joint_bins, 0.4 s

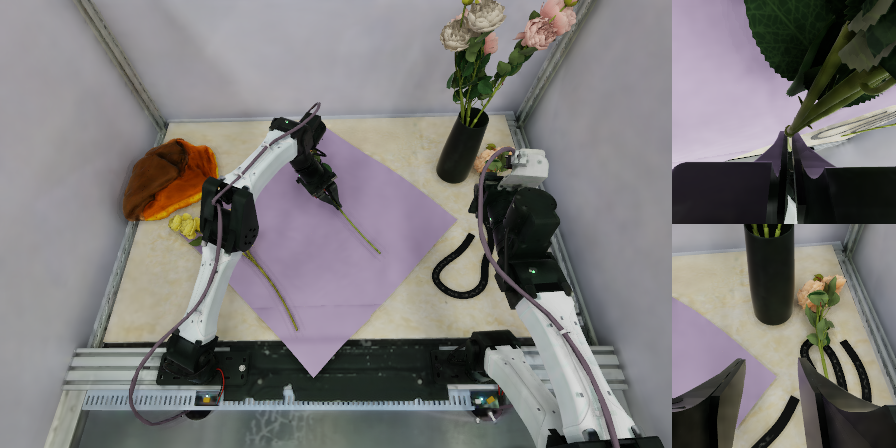R joints 3 43 37 -5 10 2, 313 -316 244, 97 -12 -20, -12 -99 0, 40. L joints -25 146 136 -76 25 -60, 398 6 57, -13 -40 -91, 57 -78 27, 5. Camera -112 -20 851, 49 3 -87, 0 -100 -3

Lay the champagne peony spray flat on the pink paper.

128 128 128 128 128 128 120 126 118 126 108 124 174 0
